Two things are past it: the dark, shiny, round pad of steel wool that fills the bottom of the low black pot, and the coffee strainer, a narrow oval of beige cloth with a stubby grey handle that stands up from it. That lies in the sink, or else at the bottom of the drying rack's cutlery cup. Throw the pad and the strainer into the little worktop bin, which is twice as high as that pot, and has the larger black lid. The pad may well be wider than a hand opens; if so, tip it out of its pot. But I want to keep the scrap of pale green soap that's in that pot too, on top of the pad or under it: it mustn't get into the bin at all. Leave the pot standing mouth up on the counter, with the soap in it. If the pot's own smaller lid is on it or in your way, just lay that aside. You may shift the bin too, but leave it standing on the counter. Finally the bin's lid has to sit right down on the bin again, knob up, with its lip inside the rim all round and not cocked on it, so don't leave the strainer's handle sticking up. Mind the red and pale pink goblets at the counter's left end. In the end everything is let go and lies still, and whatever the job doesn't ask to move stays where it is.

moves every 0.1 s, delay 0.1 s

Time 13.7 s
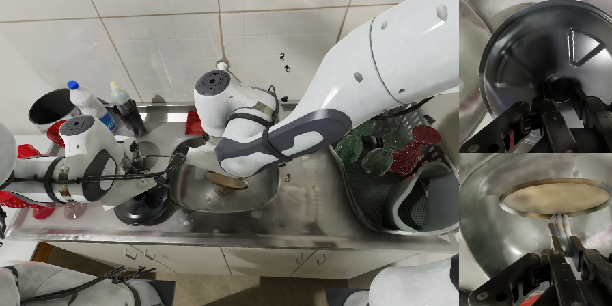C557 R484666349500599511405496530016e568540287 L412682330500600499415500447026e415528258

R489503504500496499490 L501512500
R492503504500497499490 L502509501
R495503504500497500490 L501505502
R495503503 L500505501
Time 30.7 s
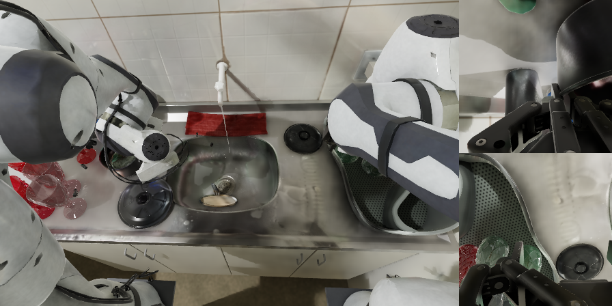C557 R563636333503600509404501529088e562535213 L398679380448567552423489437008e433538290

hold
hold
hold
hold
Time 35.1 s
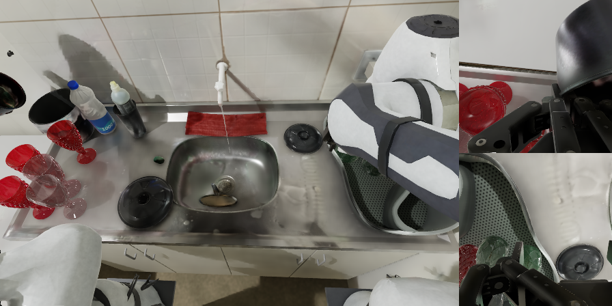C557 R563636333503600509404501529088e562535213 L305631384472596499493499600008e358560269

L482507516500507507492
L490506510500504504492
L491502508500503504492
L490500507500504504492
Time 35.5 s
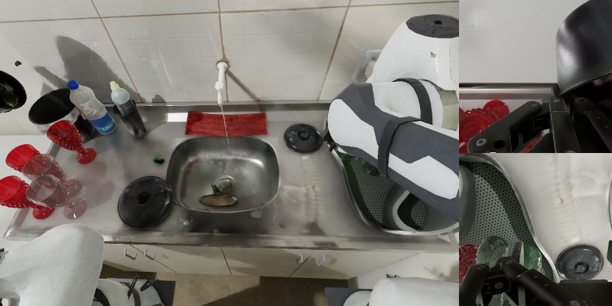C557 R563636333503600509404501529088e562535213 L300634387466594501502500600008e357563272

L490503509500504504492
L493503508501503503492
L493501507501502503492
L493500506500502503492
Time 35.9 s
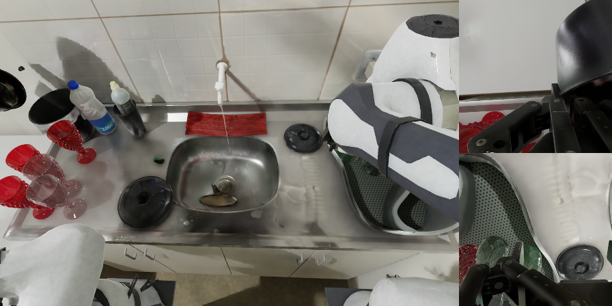C557 R563636333503600509404501529088e562535213 L297635390463593503508500600008e357564273

L493502507500503503492
L493502508500503503492
L495501505
L497499503
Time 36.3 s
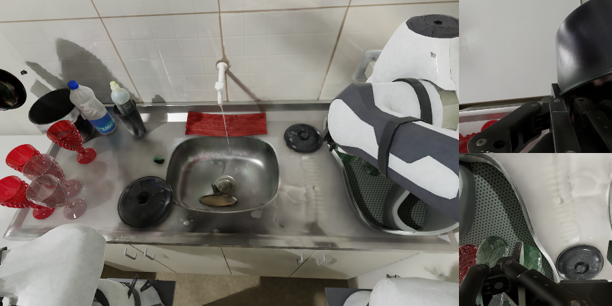C557 R563636333503600509404501529088e562535213 L295636391461592504512501599008e356565274

L499498503
L499498502
L498498502
L499499501
hold
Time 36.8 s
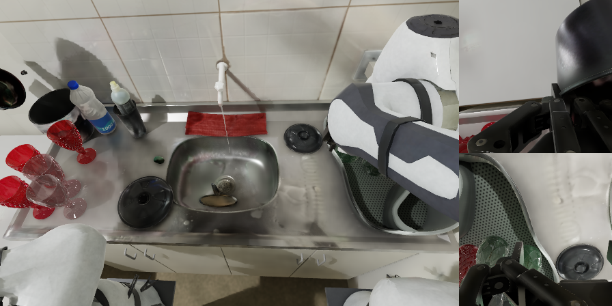C557 R563636333503600509404501529088e562535213 L295636392460592504512501599008e356565275

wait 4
L503511500501500505492
L506522500501500510492
L509527499501500511492
L506520499501500509492
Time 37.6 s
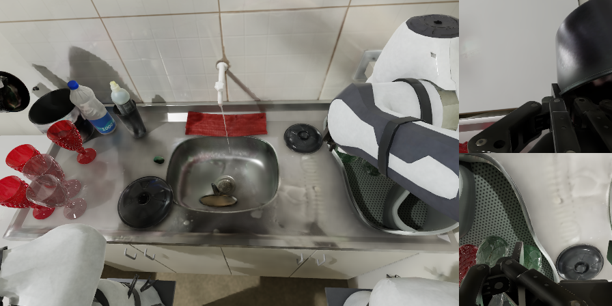C557 R563636333503600509404501529088e562535213 L296642392452587504512502599008e357564275

L502513500500500508492
L505507500500500509492
L507501500501500512492
L507496499501500514492
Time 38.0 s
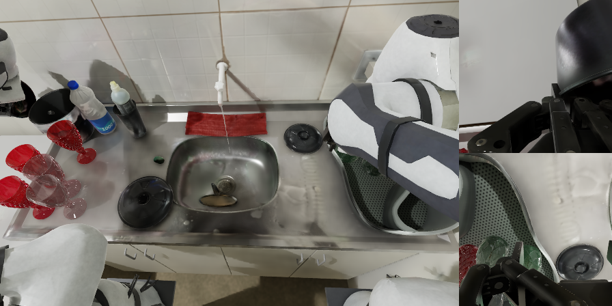C557 R563636333503600509404501529088e562535213 L298647392440580504512503599008e358563276

L507498498501500513492
L503500500500499507492
L502500499500499507492
L502498499501500510492
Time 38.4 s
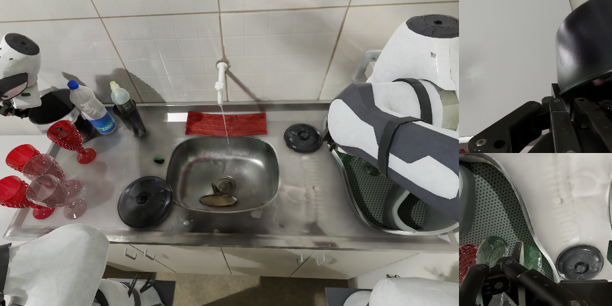C557 R563636333503600509404501529088e562535213 L301646392429570504511505599008e362559278

L505500500501500508492
L507500499500499508492
L502498499500499511492
L504500500500500509492
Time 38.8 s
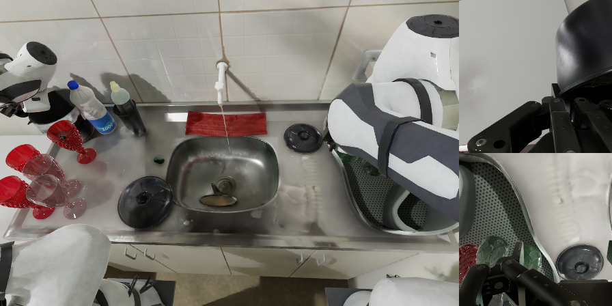C557 R563636333503600509404501529088e562535213 L302646392420560504510506599008e364558279

L504501500
L497498499
L498500499
hold
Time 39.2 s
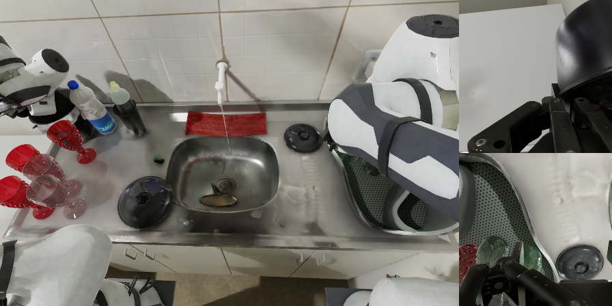C557 R563636333503600509404501529088e562535213 L303646392417555504510506599008e365557281

hold
hold
hold
hold
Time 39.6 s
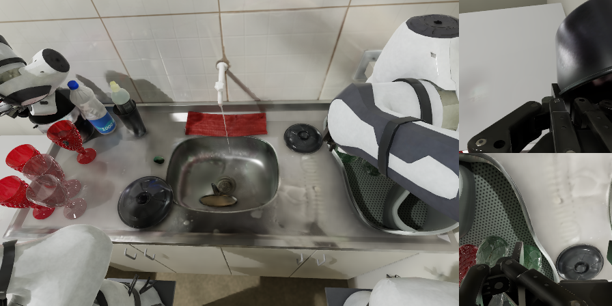C557 R563636333503600509404501529088e562535213 L303646392417556504510507599008e365557281

hold
hold
L493496500500500491492
L487492501500500483492
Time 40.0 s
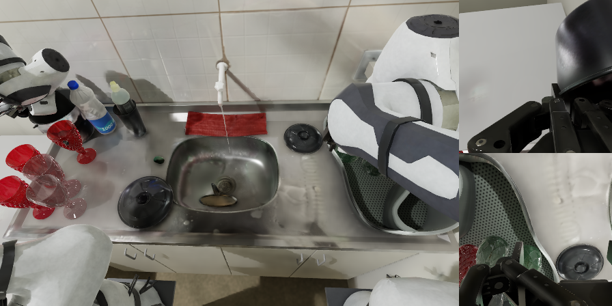C557 R563636333503600509404501529088e562535213 L303646392418557504509507599008e365558280

L481487501500501479492
L486490500499501480492
L496491502498500480492
L496487503499500480492
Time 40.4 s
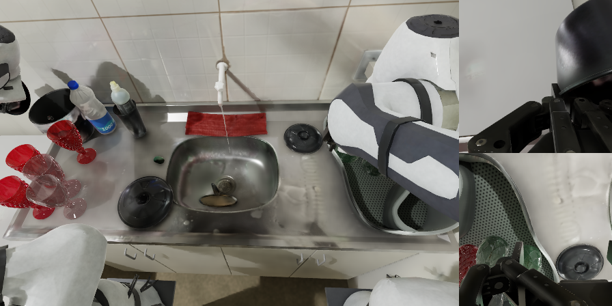C557 R563636333503600509404501529088e562535213 L297642391438578505511503599008e360560274

L499485498499500480492
L503486494499500481492
L512484489500494484492
L519483487501487488492
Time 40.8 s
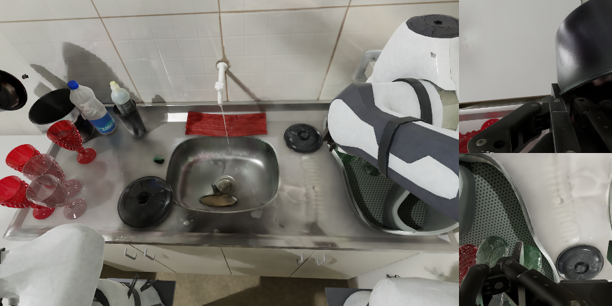C557 R563636333503600509404501529088e562535213 L297636389463593504509499600008e357563272

L525484483500486491492
L526485481500487492492
L527488480501487492492
L528490480501487492492
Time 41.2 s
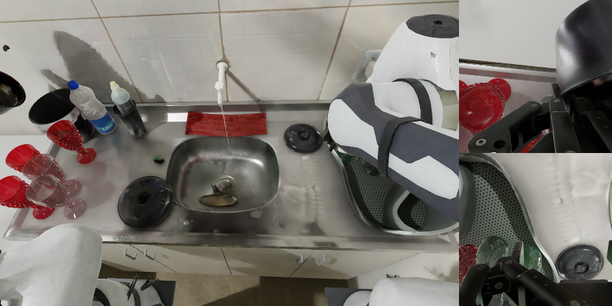C557 R563636333503600509404501529088e562535213 L308629383476597500489498599008e358560269

L530493482503486491492
L531494484505484491492
L531496485506484492492
L533498486505485492492
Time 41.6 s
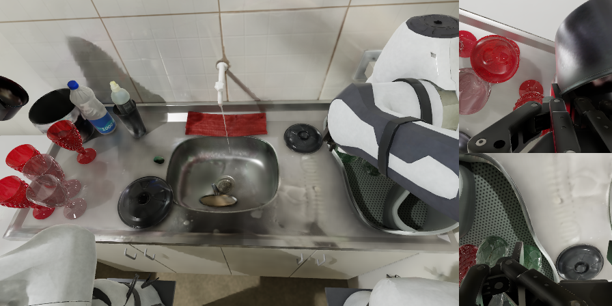C557 R563636333503600509404501529088e562535213 L320625377490599502467495594008e360555260

L534499487505485492492e500496473
L533500487506485492492e500498471
L533501488506485491492
L534501488506485491492
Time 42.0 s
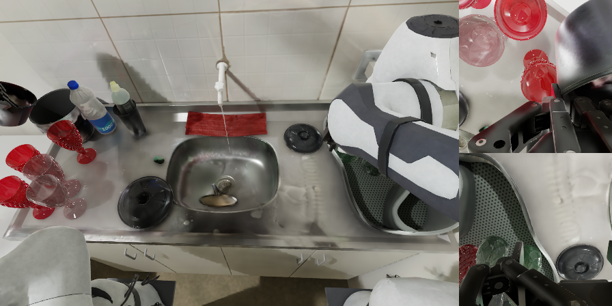C557 R563636333503600509404501529088e562535213 L334624372501600509446493584008e361553249

L535500491506484492492
L535501491507484493492
L534503493508484494492
L534503494510484495492
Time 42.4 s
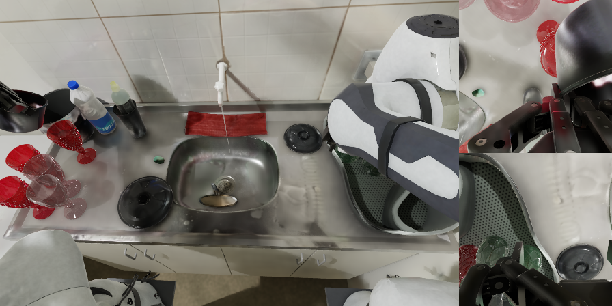C557 R563636333503600509404501529088e562535213 L349624369509598520427493568008e363552238

L534503496510484496492
L533503496510484497492
L533503497510483497492
L534503498510483496492
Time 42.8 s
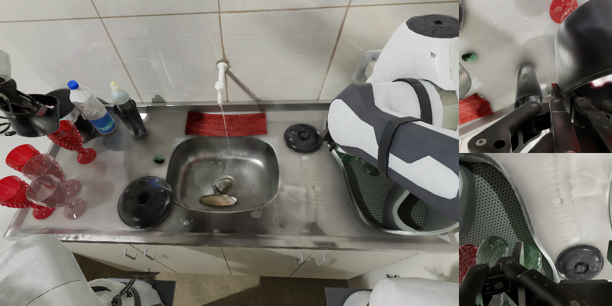C557 R563636333503600509404501529088e562535213 L363624369508593536412489547008e368552226

L533505497510484496492
L531506498510484497492
L529509499510483497492
L528511500510483497492
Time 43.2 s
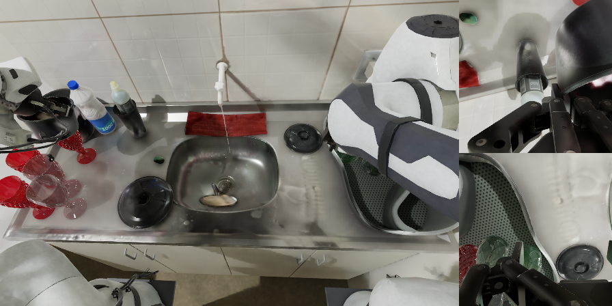C557 R563636333503600509404501529088e562535213 L376625369503586551403490523008e376548221

L527515502509484498492
L527519503507484500492
L525524505506484501492
L522527507507485502492
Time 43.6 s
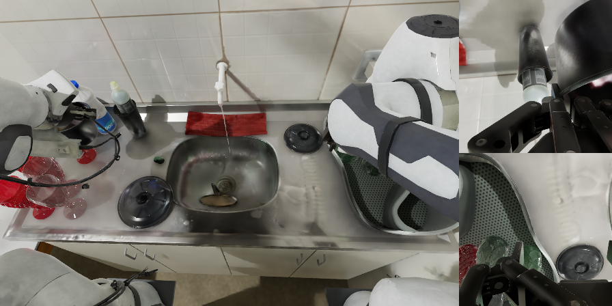C557 R563636333503600509404501529088e562535213 L387631370491579560400490498008e392537228

L518530507507485501492e551480560
L517533505507484500492e526490548
L519535503505486499492e514495540
L518544506506484499492e513496546
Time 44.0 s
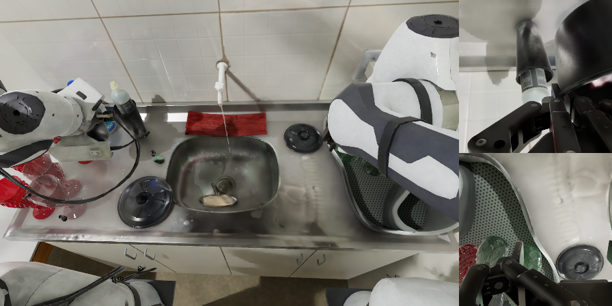C557 R563636333503600509404501529088e562535213 L392637372481575563402488484008e406529242

L517546510508481500492e515497550
L514549512508480501492e520499555
L513549514507480501492e527502558
L510548514506482502492e533505560
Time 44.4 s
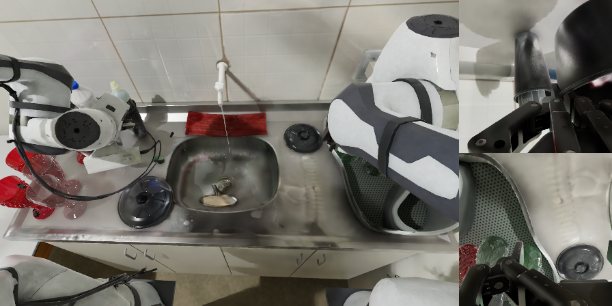C557 R563636333503600509404501529088e562535213 L396651374467572561407489464008e411529256

L507543512504485502492
L501533507502488500492
L498523505501490500492
L501520503501492500492
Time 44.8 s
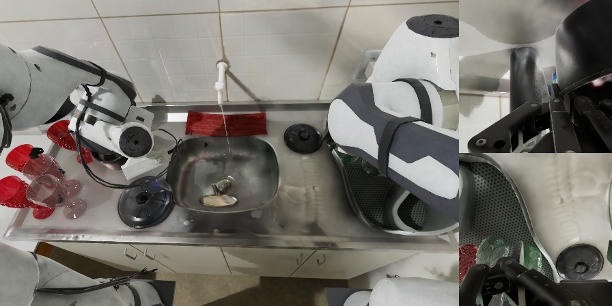C557 R563636333503600509404501529088e562535213 L398667378453568557417489445008e421532276

L502514501500496500492
L501512500500498500492
L497510500500497500492e510505510
L499513500e513507513
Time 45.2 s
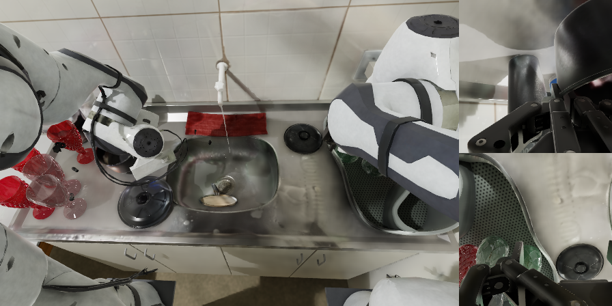C557 R563636333503600509404501529088e562535213 L398672379450567554421489440008e425534283

L502512501
L500509500500498499492
L497508499
L499509499
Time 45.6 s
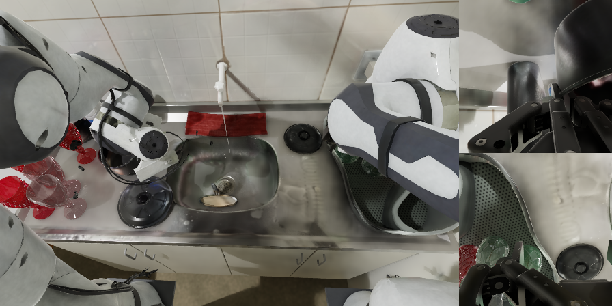C557 R563636333503600509404501529088e562535213 L399676380448567553422489438008e428536287

L500510499500499500492
L500507500500499500522
L499504500500499500522
L499502499500500500522
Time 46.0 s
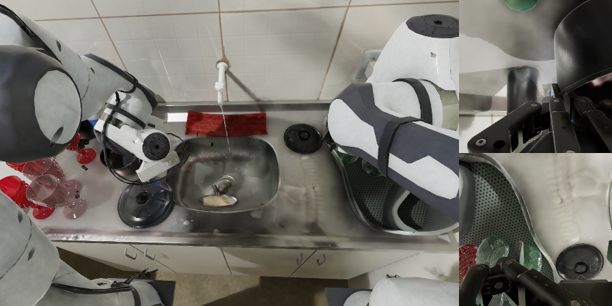C557 R563636333503600509404501529088e562535213 L399678380448567553423489437013e430538289

L499502498500500500513
L499502497
L499502498
L499502499
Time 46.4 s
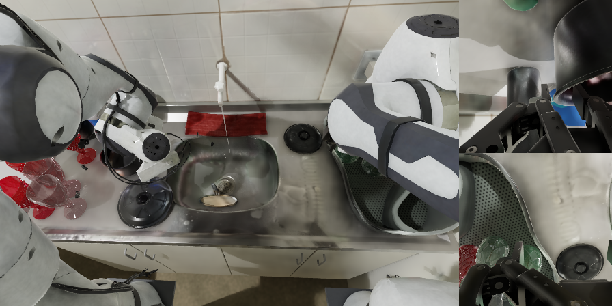C557 R563636333503600509404501529088e562535213 L399678380447567553423489437030e430538289

L500501500
hold
hold
hold
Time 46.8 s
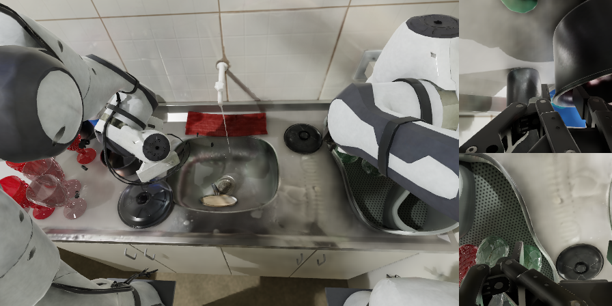C557 R563636333503600509404501529088e562535213 L399679380447567553423489437030e429537289

hold
L502485498499499498519
L504471497498497496519
L507473494494494491517
L509489492491491488508
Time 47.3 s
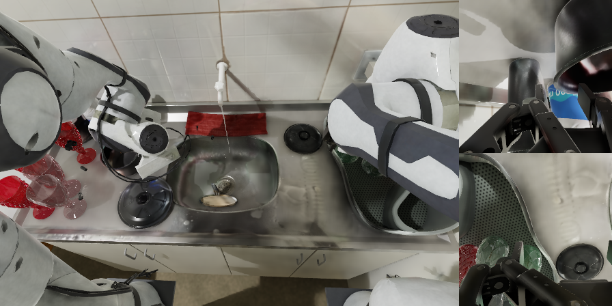C557 R563636333503600509404501529088e562535213 L400672380449570550425492435045e427535284

L511503493490490487500
L514501494491491488500
L514498493491491487500
L513497492491491486500
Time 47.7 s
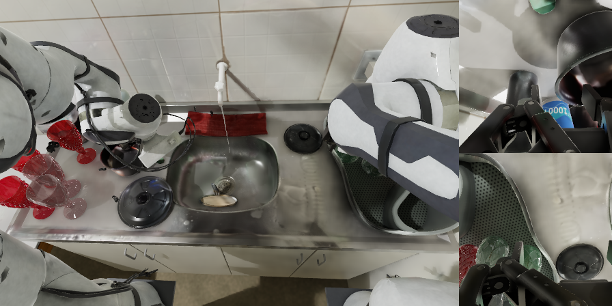C557 R563636333503600509404501529088e562535213 L405671377458584535434498425050e424533280

L512499492491491486500
L512501493491491486500
L512503493491492486500
L512503494491492486500
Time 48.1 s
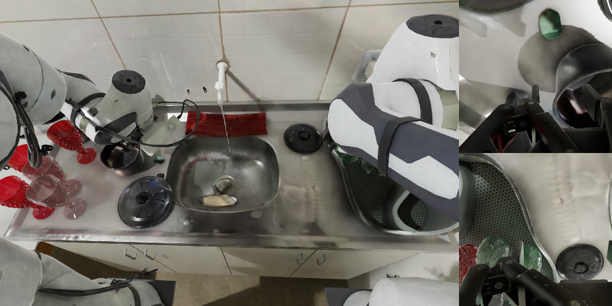C557 R563636333503600509404501529088e562535213 L410671375472594520445502416050e423532278

L511508494491492487500
L511512496492493489500
L509513498495495491500
L506510499496496493500
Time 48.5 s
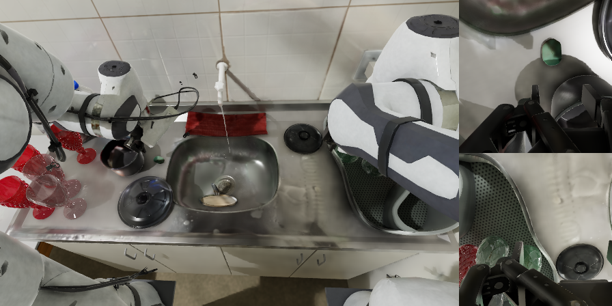C557 R563636333503600509404501529088e562535213 L414675372488599507456501410050e424533280

L504507498497497494500
L504506499497498495500
L504507500498498496500
L502506500497497496500
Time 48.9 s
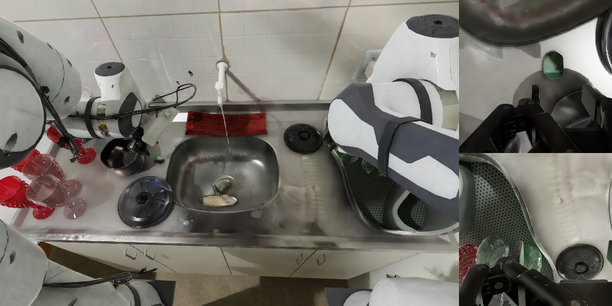C557 R563636333503600509404501529088e562535213 L416678372495600503460501408050e424535284

L503506499497497496500
L503505500498499496500
L502502500
hold
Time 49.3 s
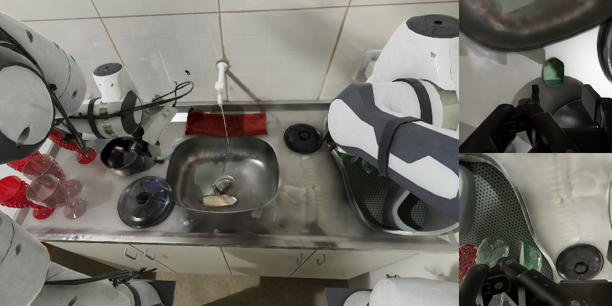C557 R563636333503600509404501529088e562535213 L416681371500600500463500407050e425536286

hold
hold
hold
L501510499500499499500
L501521498500498500500
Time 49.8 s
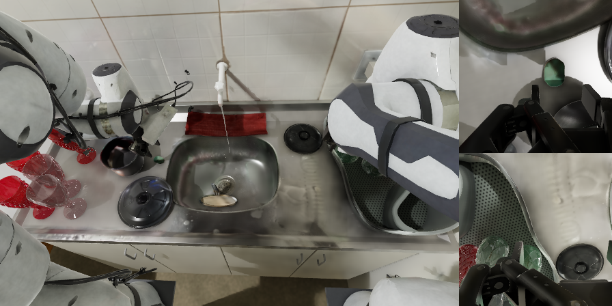C557 R563636333503600509404501529088e562535213 L417681372500600500463500407050e425536287

L500527499
L501522501501499500500
L501514501
L500507501
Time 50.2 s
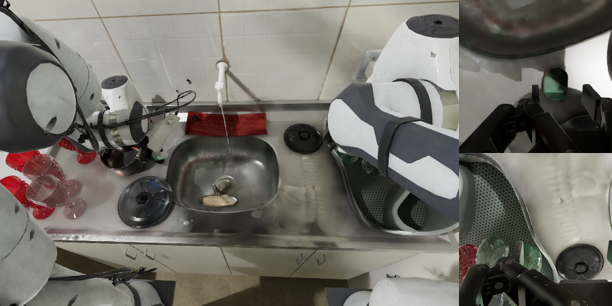C557 R563636333503600509404501529088e562535213 L417690371500600500465500406050e426539293

L500508501
L500508501
L500510501
L500509501
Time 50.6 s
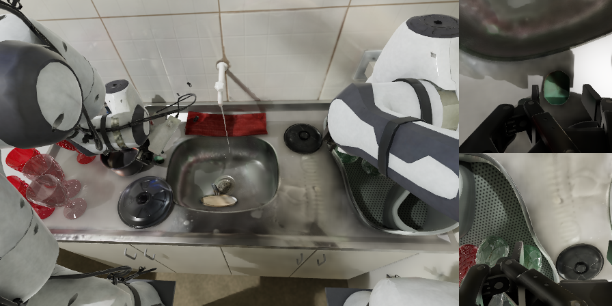C557 R563636333503600509404501529088e562535213 L417693371500600500465500406050e426541295

L501507501
L500507501
L500506501
L500504502500499500460
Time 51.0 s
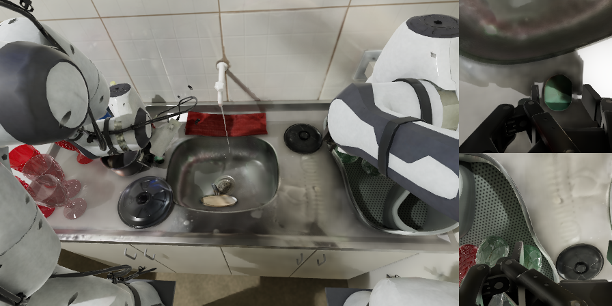C557 R563636333503600509404501529088e562535213 L417696371500600500465500406050e426542297

L500502501500499500460
L500501501500500500460
L500501500500500500462
L500501500500500500471
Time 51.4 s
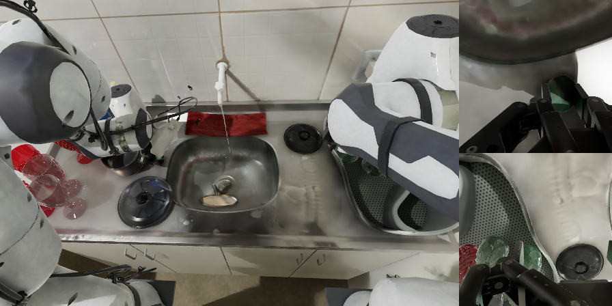C557 R563636333503600509404501529088e562535213 L417697371500600500466500406029e427543298

L500501500500500500471
L500481500500500500471
L500461500
L499447498499502500490
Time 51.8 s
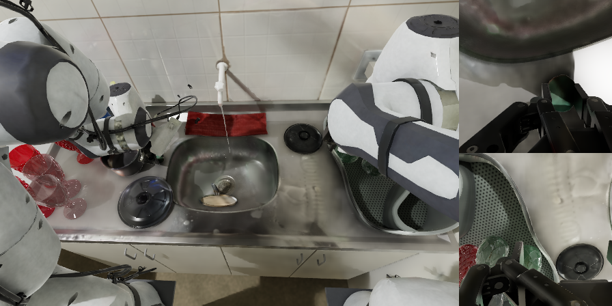C557 R563636333503600509404501529088e562535213 L417693372501600501466501406029e426541295

L498451496499504500490
L493466498500510501490
L491473498500516501490
L483483497499517500490
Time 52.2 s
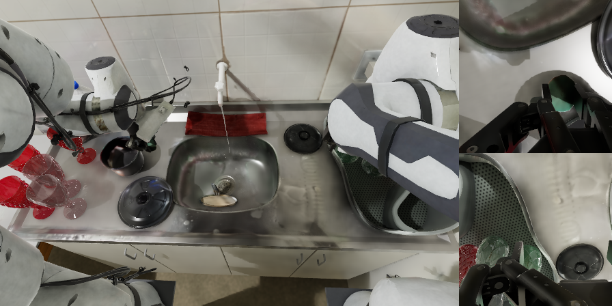C557 R563636333503600509404501529088e562535213 L416674371501600500455501411029e422534282

L477489497499517500490
L471497498500518500490
L471499498500518500490
L470500497500517500490
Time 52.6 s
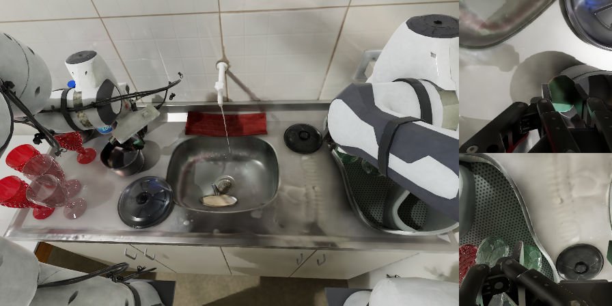C557 R563636333503600509404501529088e562535213 L406671370500600500433500426029e420532279

L470501498500517500490
L473503498500517500490
L474505499500517500490
L480514500500517500490
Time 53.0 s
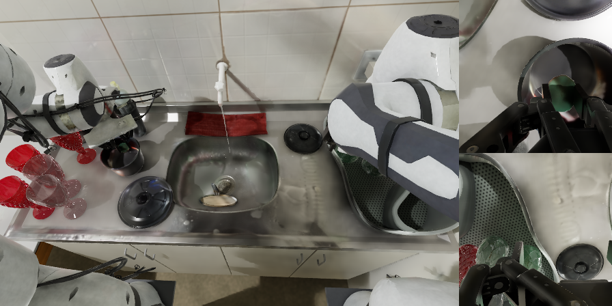C557 R563636333503600509404501529088e562535213 L393672368500600499416500446029e417533280

L485522500500516499490
L494527501501513499490
L499524502501509500490
L501518502500507500490
